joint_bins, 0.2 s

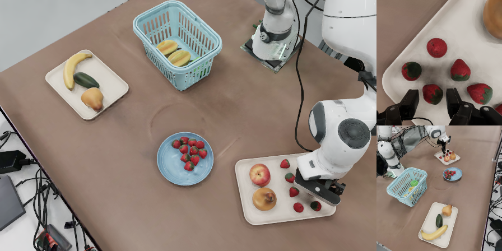R joints 46 30 6 -116 3 152 37, 374 507 34, 0 14 -99, 22 -97 -14, 40. Camera 839 410 966, -31 -34 -89, -74 67 0

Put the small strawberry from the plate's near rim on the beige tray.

128 127 128 128 128 127 128 162
